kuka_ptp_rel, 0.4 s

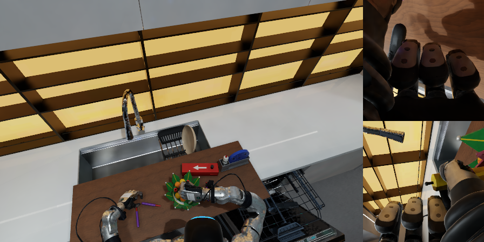R joints -63 -43 30 -32 -76 -44 8, 254 59 201, 79 37 -48, 44 -90 3, 14, tips 14 -93 141, 11 -117 139, 12 -90 92, 28 -90 92, 44 -95 87. L joints 16 53 32 7 1 -32 -55, 225 281 42, -9 -54 -84, 99 -17 0, 22, tips -7 96 134, -8 130 134, 0 97 84, 14 99 85, 28 102 82. Camera -56 61 1038, 63 1 -78, 1 -100 -1

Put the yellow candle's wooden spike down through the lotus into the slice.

R: PTP_REL {A1 2.09, A2 0.28, A3 0.75, A4 -0.76, A5 -2.64, A6 0.59, A7 -1.05}
R: GRIP(0.0)
L: GRIP(25.9)
